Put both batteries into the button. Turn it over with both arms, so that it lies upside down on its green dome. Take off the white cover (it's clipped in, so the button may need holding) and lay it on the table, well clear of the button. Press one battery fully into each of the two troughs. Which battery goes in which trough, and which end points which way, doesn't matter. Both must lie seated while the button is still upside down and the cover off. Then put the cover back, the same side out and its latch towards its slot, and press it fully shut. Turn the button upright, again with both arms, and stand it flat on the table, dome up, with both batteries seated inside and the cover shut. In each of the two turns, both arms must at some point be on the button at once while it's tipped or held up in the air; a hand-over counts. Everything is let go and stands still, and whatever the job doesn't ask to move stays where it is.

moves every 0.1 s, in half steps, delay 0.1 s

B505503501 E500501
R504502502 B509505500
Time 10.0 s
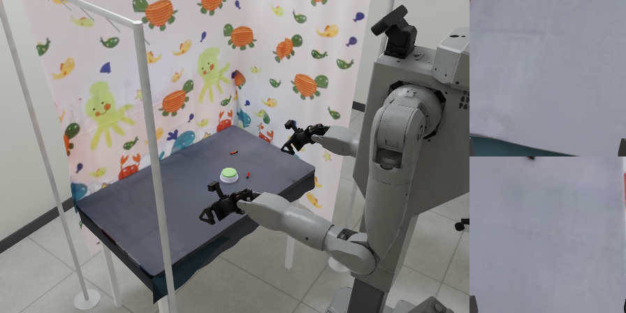C534 R560788692444563554558484580089e675756595 L471788569431562538558515580089e599756489 E500549

R506504501 B513507500
R503504500 B517509500
B518509500
B518509500
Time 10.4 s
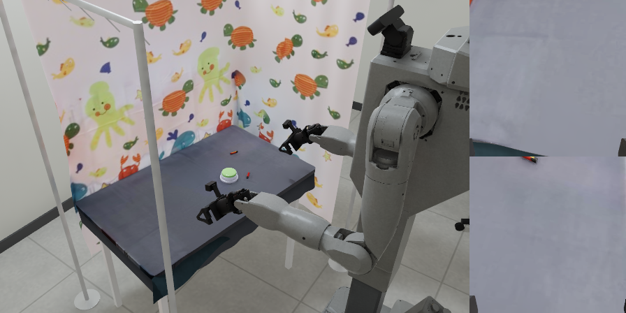C534 R556788693444563554558484580089e672756596 L467788570431562538558515580089e596756490 E500549

B518509500
B518509500
B518510500
B519510500
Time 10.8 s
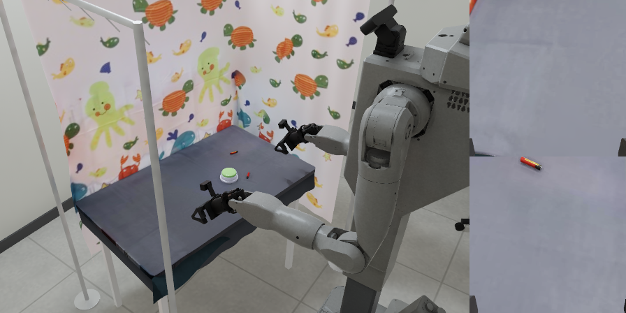C534 R551788694444563554558484580089e667756597 L462788571431562538558515580089e591756491 E500549

B519510500
B519510500
B518509500
B518509500
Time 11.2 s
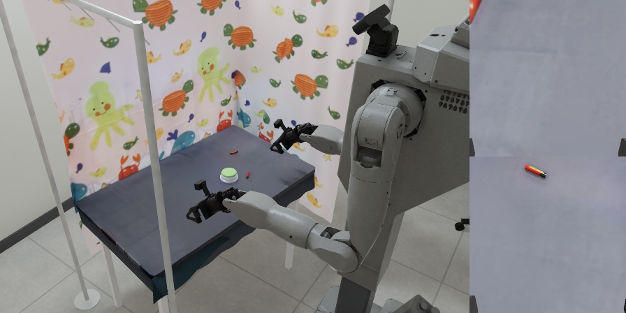C534 R546788694444563554558484580089e662756597 L457788571431562538558515580089e585756492 E500549

B518509500
B518510500
B518510500
B518510500
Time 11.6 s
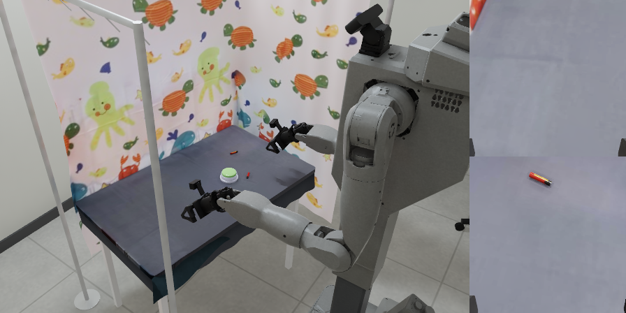C534 R541788695444563554558484580089e657756598 L452788572431562538558515580089e581756492 E500549

B518510500
B519509500
B519509500
B519509500
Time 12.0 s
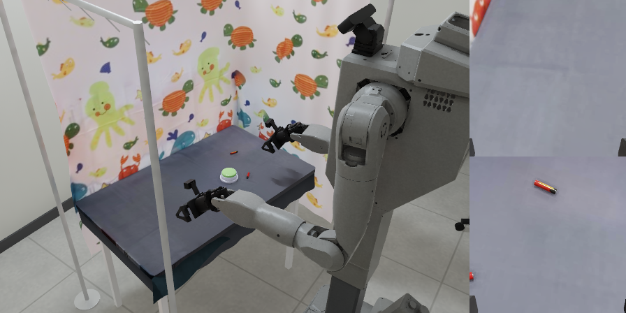C534 R536788696444563554558484580089e652756599 L447788573431562538558515580089e576756493 E500549

B518510500
B518510500
B518510500
B518509500
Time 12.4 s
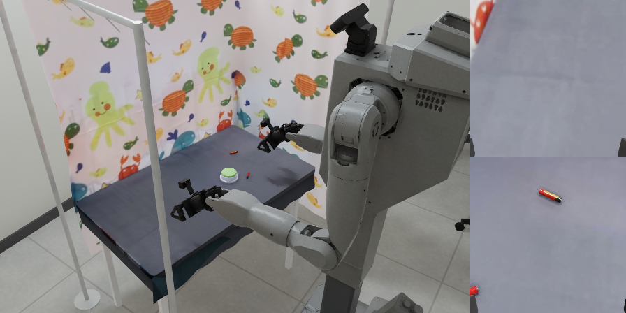C534 R531788697444563554558484580089e646756600 L442788574431562538558515580089e570756494 E500549

B518509500
B518509500
B518510500
B519510500
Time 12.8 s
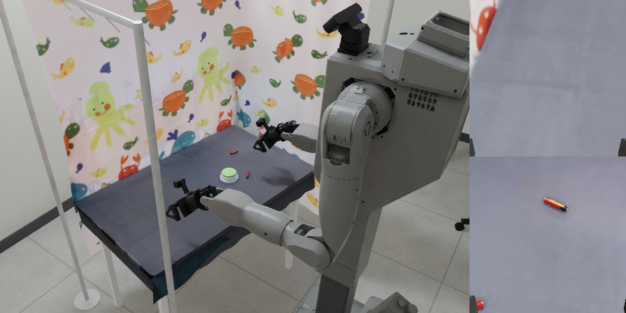C534 R526788698444563554558484580089e642756601 L437788574431562538558515580089e566756495 E500549

B519510500
B519510500
B518509500
B518509500
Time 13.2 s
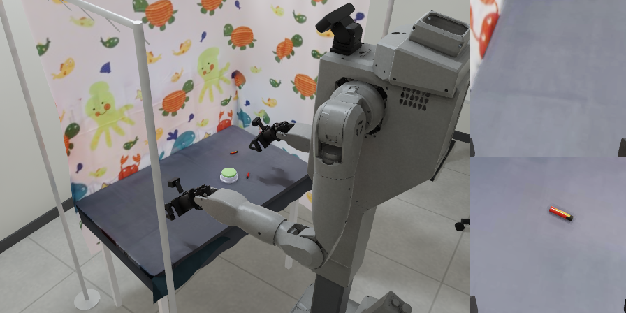C534 R520788698444563554558484580089e636756601 L431788575431562538558515580089e560756496 E500549

B518509500
B518509500
B518510500
B518510500
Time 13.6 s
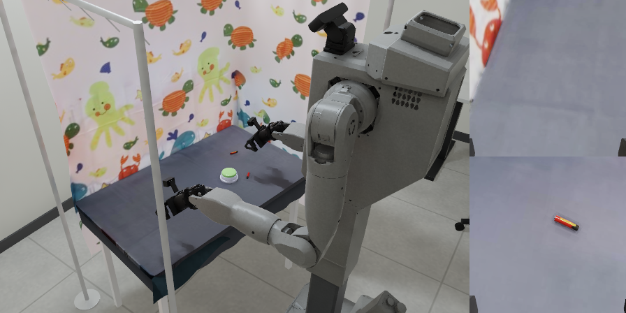C534 R516788699444563554558484580089e632756602 L427788576431562538558515580089e556756496 E500549

B519510500
B519510500
B519509500
B518509500
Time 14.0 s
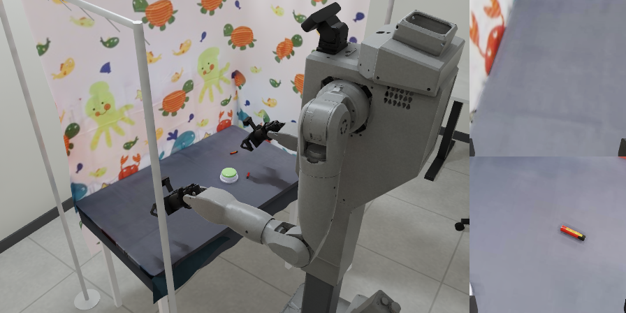C534 R511788700444563554558484580089e627756603 L422788577431562538558515580089e551756497 E500549

B518509500
B518510500
B518510500
B518510500
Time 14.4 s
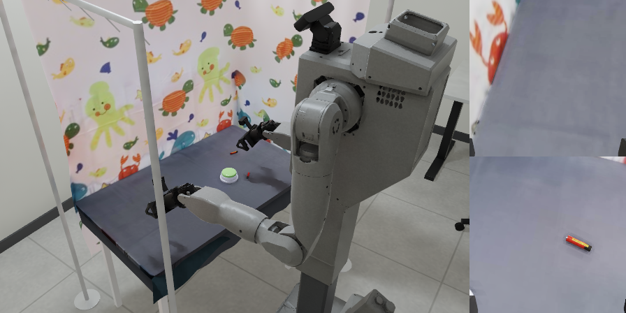C534 R506788701444563554558484580089e622756604 L417788578431562538558515580089e546756498 E500549

B518510500
B518509500
B519509500
B519509500
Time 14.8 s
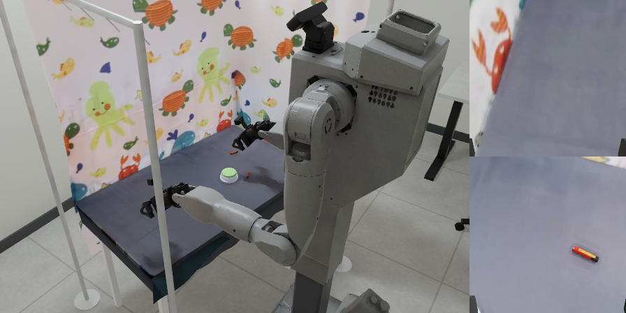C534 R501788701444563554558484580089e617756604 L412788578431562538558515580089e541756499 E500549

B519510500
B518510500
B518510500
B518510500
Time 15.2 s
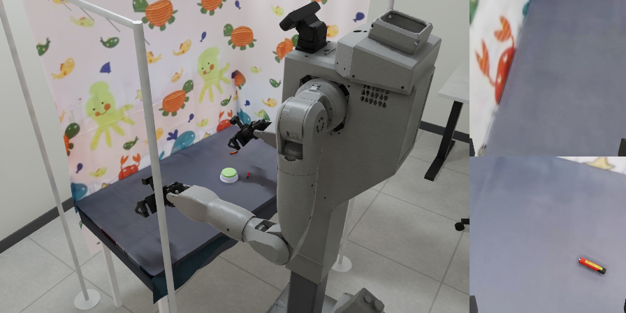C534 R495788702444563554558484580089e611756605 L406788579431562538558515580089e535756500 E500549

B518509500
B514507500
B510505500
B505503500
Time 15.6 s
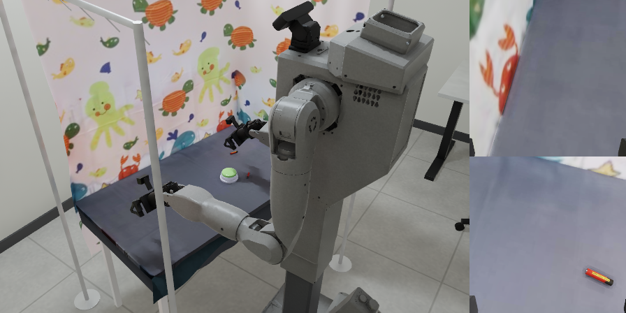C534 R491788703444563554558484580089e607756606 L402788580431562538558515580089e531756500 E500549

hold
hold
hold
R501504492500486490500
R501506484499474481500
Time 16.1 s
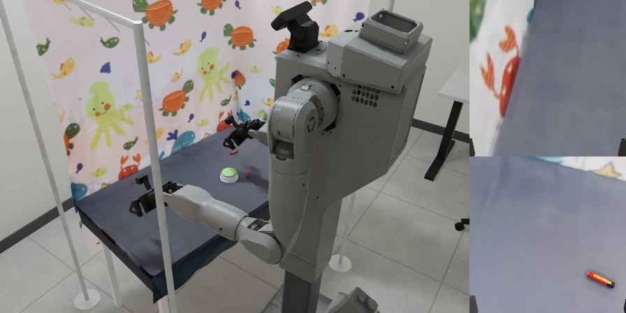C534 R490789702443563553557484581089e607756608 L401788580431562538558515580089e530756500 E500549

R505506486502468476500
R507502493505468477500
R506500491504468478500
R505502486504468478500
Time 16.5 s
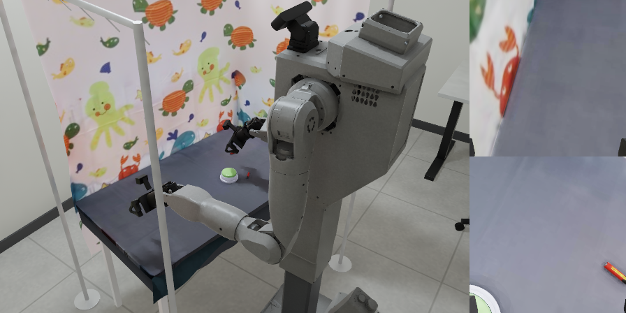C534 R491792697444573539535478591089e615753620 L401788580431562538558515580089e530756500 E500549

R504504485504468478500
R503504488504468478500
R504504492504470478500
R504504495504470478500
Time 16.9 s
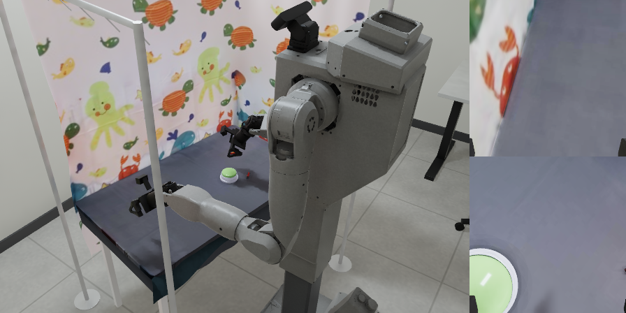C534 R491795689449582524505474597089e620746638 L401788580431562538558515580089e530756500 E500549

R503506493504470478500
R503506493504470478500
R502506496504470478500
R500506497502468479500
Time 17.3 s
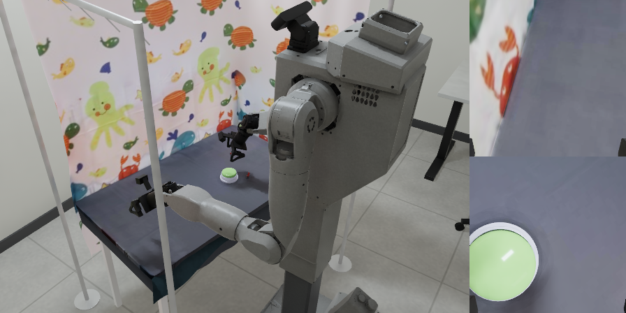C534 R492798684457589514481476595089e620740651 L401788580431562538558515580089e530756500 E500549

R499504498502468479500e475466555
R498504501505470479500e471470548
R496508495503470480500
R495512486500468480500
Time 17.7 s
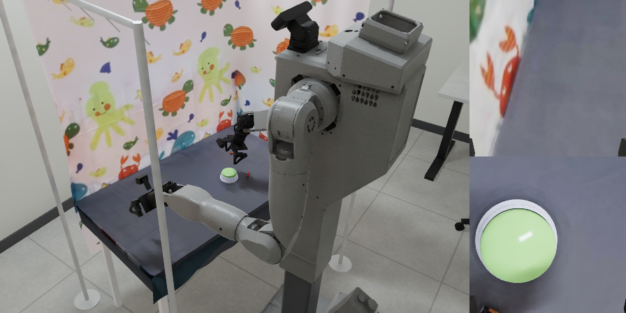C534 R493802679472596505453482586089e614732663 L401788580431562538558515580089e530756500 E500549

R496510498503470480500
R494508505504472482500
R493500507502482489500
R493502507501486492500e476498505
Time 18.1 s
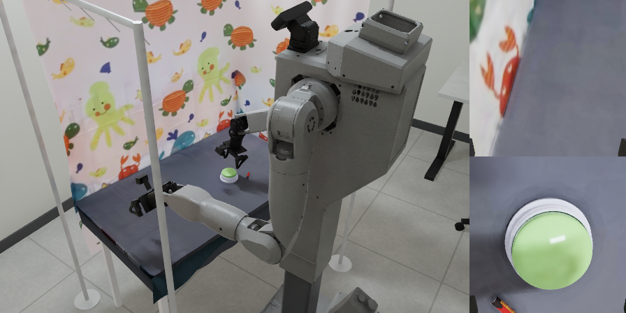C534 R493805677484599501436489576089e608728669 L401788580431562538558515580089e530756500 E500549

R497506502502484489500e477502499
R501516494501484487500
R494514485499486491500
R491508494500482490500
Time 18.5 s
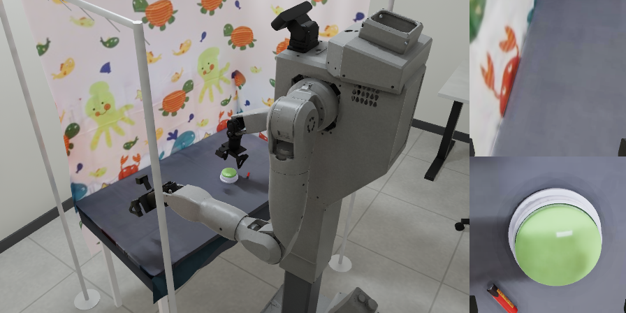C534 R494807677492600500428494569089e604727670 L401788580431562538558515580089e530756500 E500549

R496508501501476484500
R491502509501480487500
R487496507499492496500
R491496501
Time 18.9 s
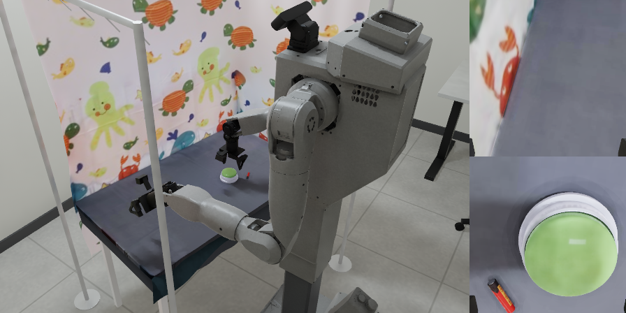C534 R494809677501600499419501559089e598726672 L401788580431562538558515580089e530756500 E500549

R498500501
hold
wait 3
R492526499
R483544500
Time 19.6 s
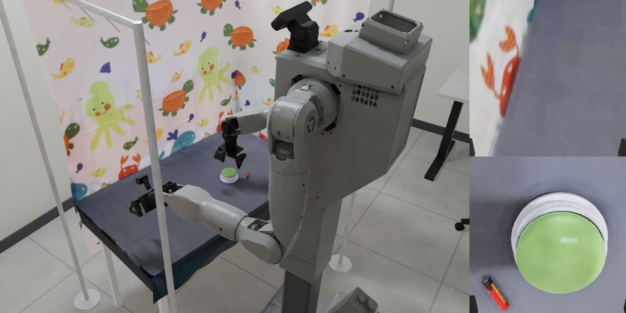C534 R493809678501600499419501558089e597726672 L401788580431562538558515580089e530756500 E500549

R482544498
R490536493
R496532498
R501530502
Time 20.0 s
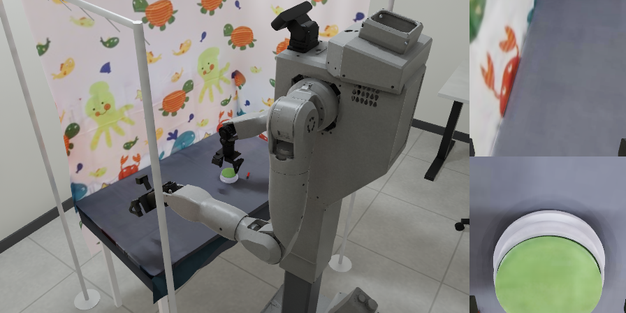C534 R490816677500600499419501559089e593729669 L401788580431562538558515580089e530756500 E500549

R503526500
R502520499
R500516497
R499516498
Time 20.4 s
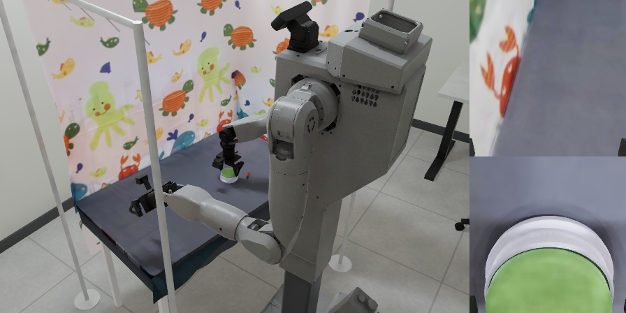C534 R490821678500600499419501559089e592730667 L401788580431562538558515580089e530756500 E500549

R499516498
R499510498
R499508498
R500510500
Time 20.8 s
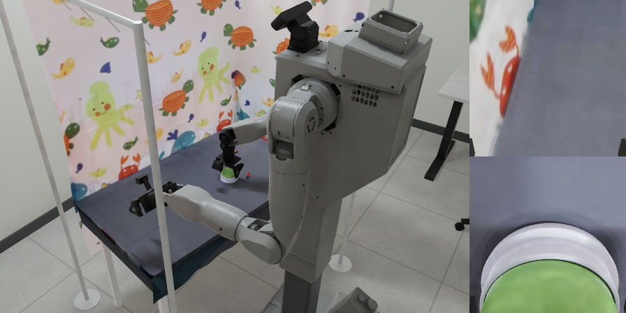C534 R490823678501600499419501559089e591731666 L401788580431562538558515580089e530756500 E500549

R500508500
hold
R500502500501500502492
R500500500501500502492
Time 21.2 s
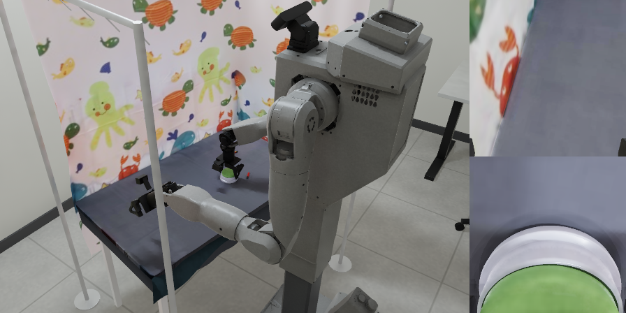C534 R490824678500600499419501559087e591731666 L401788580431562538558515580089e530756500 E500549

R501500502502500499485
R501500502502500499485
R498500501500498500485
R500500500500500500492
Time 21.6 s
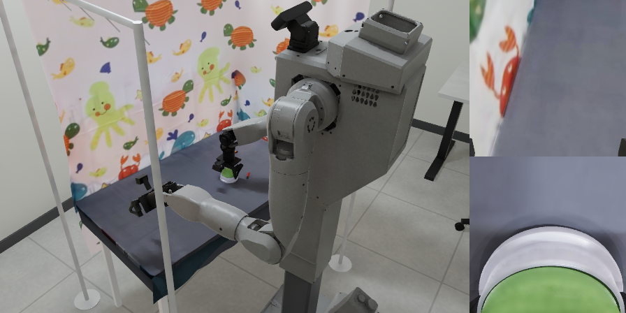C534 R491824678500600500419501558078e591731666 L401788580431562538558515580089e530756500 E500549

R500500500500500500492
R500500500500500500492
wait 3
R499490498 L514502505511500492500
R499478498 L528502512523500484500
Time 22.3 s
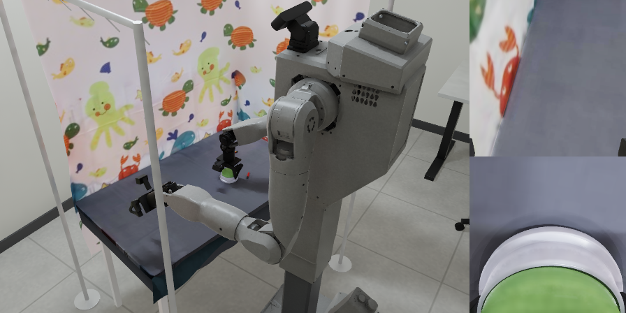C534 R491824678500600500419501558078e592731666 L402788580432562539558514580089e531756500 E500549

R495464494503494515490 L543504518528500480500
R492454496507488530490 L558508522526502479500
R495452496510488535490 L565510525527502476500
R505464489509488530490 L561508523528500477500
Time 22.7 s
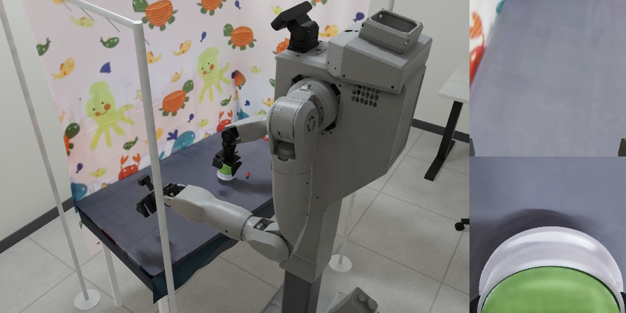C534 R487817675486599503416487553078e598730667 L409788584441562551559491580089e536756503 E500549

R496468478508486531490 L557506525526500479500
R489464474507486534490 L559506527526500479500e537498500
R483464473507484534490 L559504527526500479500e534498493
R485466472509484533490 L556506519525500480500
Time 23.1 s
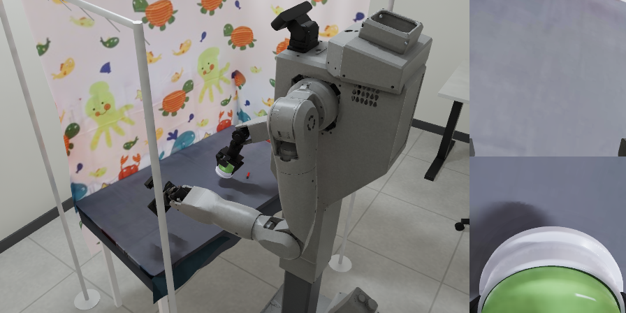C534 R485810671463593506418464544076e610729668 L421789590451559564556465575089e545756506 E500549

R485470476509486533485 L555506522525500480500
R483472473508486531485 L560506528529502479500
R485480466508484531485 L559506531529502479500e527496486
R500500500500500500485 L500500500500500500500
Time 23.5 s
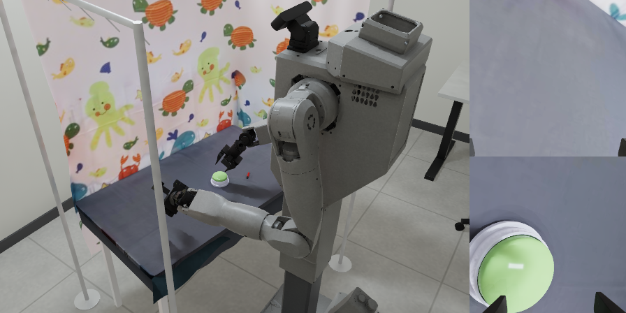C534 R479803664438578506427439530048e616729666 L433788597460550577548441564089e551756506 E500549

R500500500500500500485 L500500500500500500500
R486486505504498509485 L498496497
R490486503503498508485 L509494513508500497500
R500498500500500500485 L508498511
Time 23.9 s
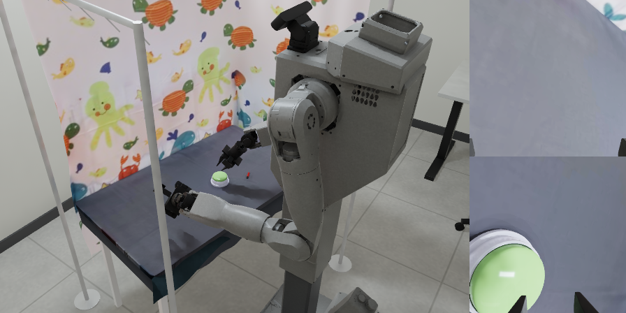C534 R479803665437578507427439530025e618730666 L433790595460552576548442565089e552756504 E500549

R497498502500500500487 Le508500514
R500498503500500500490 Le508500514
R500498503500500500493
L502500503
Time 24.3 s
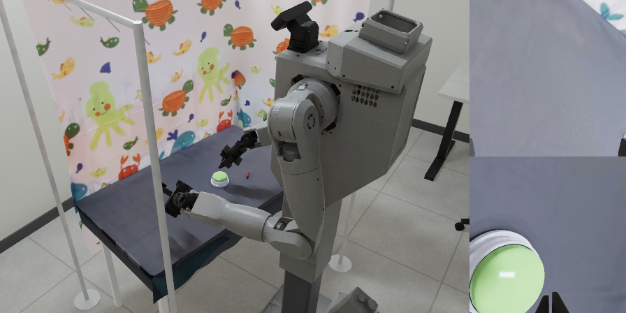C534 R479803664438578507427439530000e618730666 L434790596460551576548441565089e553755506 E500549

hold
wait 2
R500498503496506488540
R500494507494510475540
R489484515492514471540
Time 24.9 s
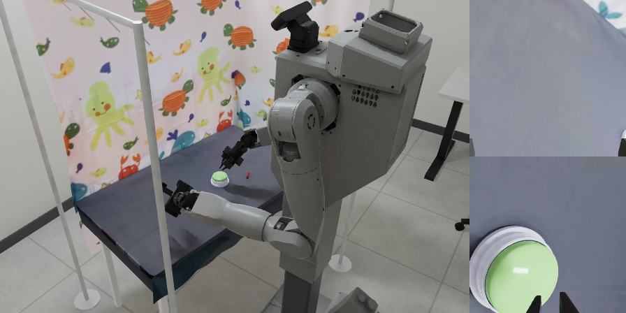C534 R482805664445583506423446533021e616730666 L434790596460551576548441565089e553755506 E500549

R477474519492514476540
R478484521494514475540
R486496522493514473529
R489508515492512471513
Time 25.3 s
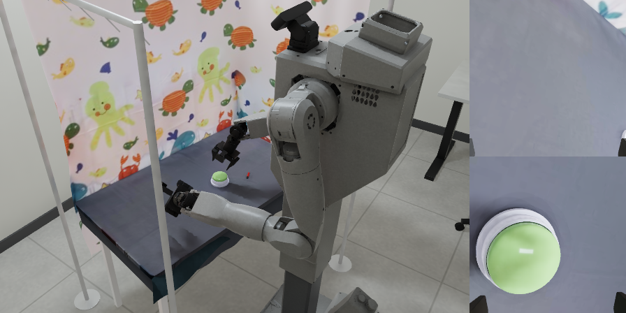C534 R480802669466594506417467544086e605729669 L434790596460551576548441565089e553755506 E500549

R489510508493512473500
R488506504497508485500
R488506501496506488500
R497512502494508482500
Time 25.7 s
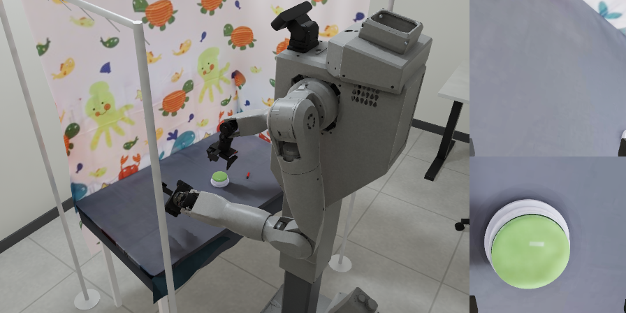C534 R479803670479598504416480550089e596728669 L434790596460551576548441565089e553755506 E500549

R501516504495510479500
R494512499494512477500
R490506500493512473500
R487500502497508485500
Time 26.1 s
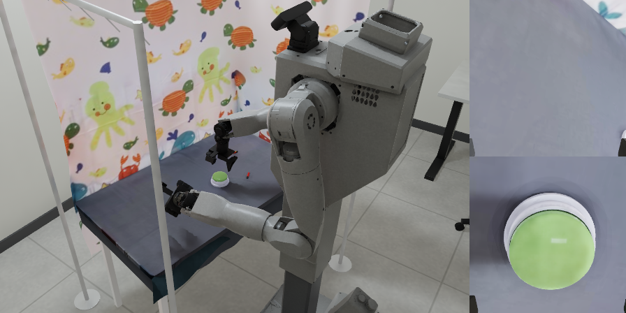C534 R481807670497600500417497556089e590728669 L434790596460551576548441565089e553755506 E500549

R486494501
R494496499
R503504500
R503504500
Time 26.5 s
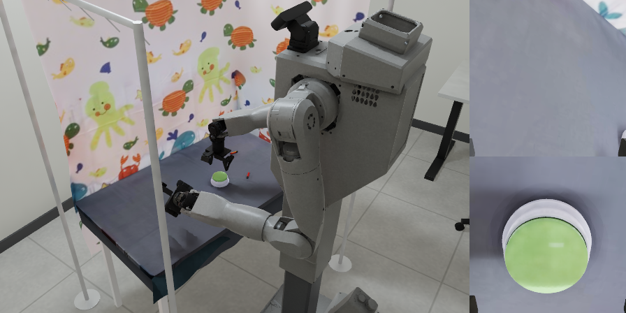C534 R479806670500600499419501558089e584728668 L434790596460551576548441565089e553755506 E500549

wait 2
R504530502
R505552504
R509562499
R505538489
R497528490
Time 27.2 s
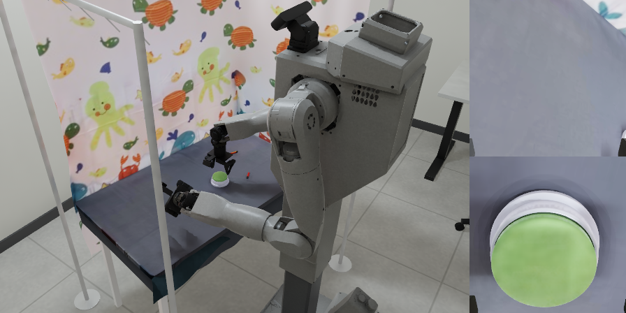C534 R481815672501600500419501559089e584730666 L434790596460551576548441565089e553755506 E500549

R495526494
R495526496
R496522495
R496518495
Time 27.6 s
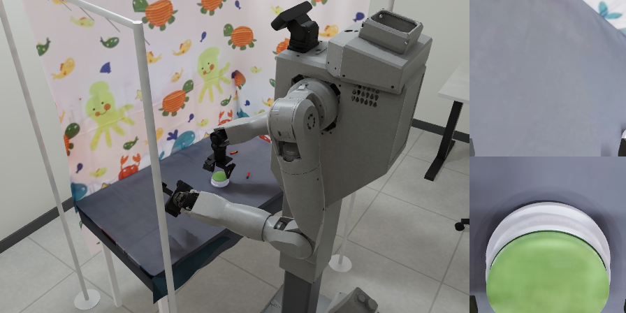C534 R480819672500600500419500559089e583731664 L434790596460551576548441565089e553755506 E500549

R496516495
R498516494
R495516494
R497512492
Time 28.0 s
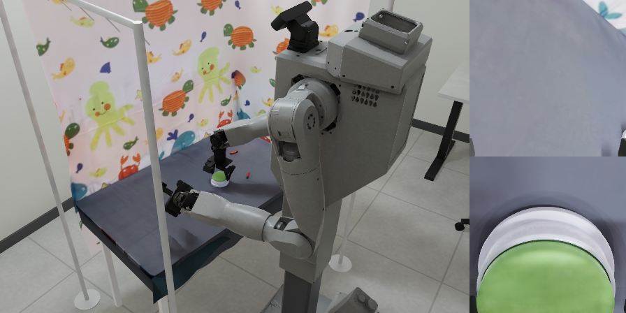C534 R480822672500600500419500559089e582732663 L434790596460551576548441565089e553755506 E500549

R497508492
R496508495
R498506497
R496504495
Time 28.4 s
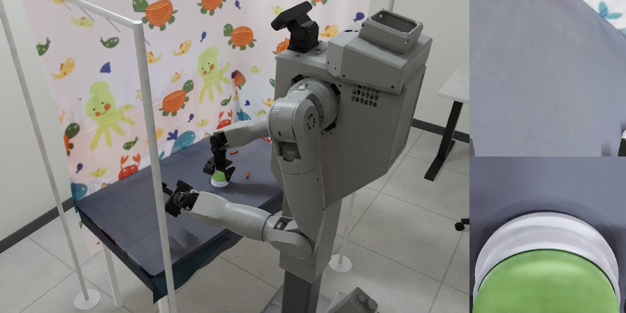C534 R480824672500600500419500559089e582733662 L434790596460551576548441565089e553755506 E500549

R496502495500498500492
R496502495500498500492
R496502495498500501485
R496500495498500501485
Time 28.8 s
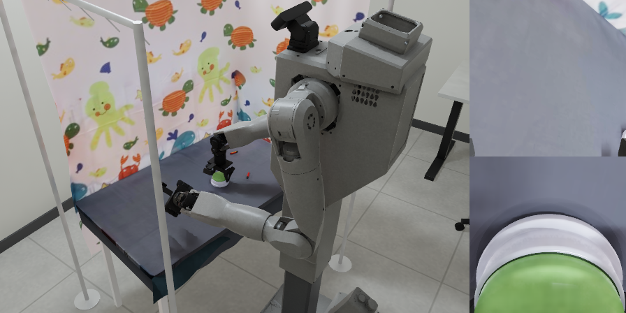C534 R480824671501600500419500558080e582733662 L434790596460551576548441565089e553755506 E500549

R498500497500500500485
R498500497500500500492
R496500498500500500492
R499500498500500500492
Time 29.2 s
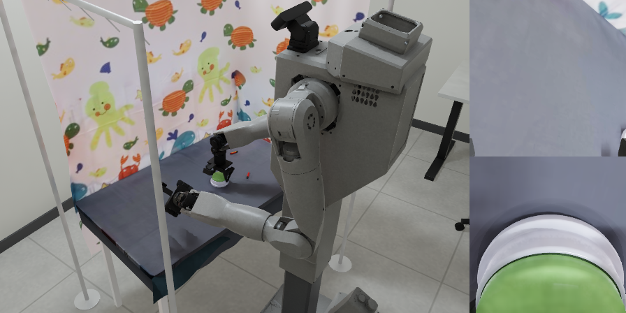C534 R480824671500600500419500558078e581733662 L434790596460551576548441565089e553755506 E500549

hold
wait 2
R500490500 L510500503506500495500
R500480500 L517502507513500491500
R499470498502494513490 L527504510515500487500e504498475
